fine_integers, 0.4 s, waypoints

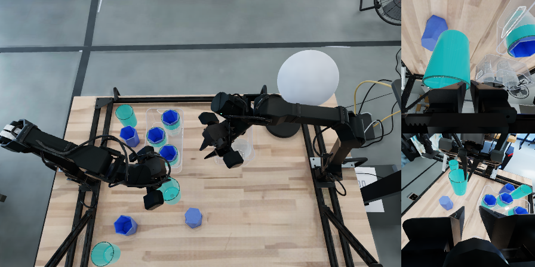R 6 7 275, -30 64 -71, 89 45 2, 27. L -60 130 218, 12 -65 -75, 97 24 -6, 6. Camera -285 20 1018, 43 0 -90, -1 -100 -1
596,654,27513,-12627,-20747,-5494,2693,-5977,12957,21788,15366,20093,-6436,551

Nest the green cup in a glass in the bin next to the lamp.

-1276,3150,27712,-11615,-21226,-5288,2778,-850,11021,22463,13180,21288,-5657,0
